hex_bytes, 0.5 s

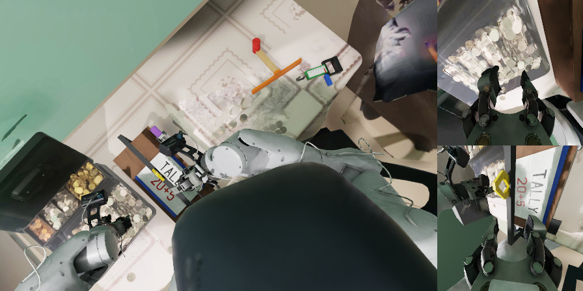R -105 853 26, -61 74 -27, 52 64 56, 56. L -306 968 -84, -7 98 20, 95 0 32, 42. Camera 1054, 0 99 16, 100 0 0

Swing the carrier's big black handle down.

7F97FA9C38008008008BD800800800800800800A71
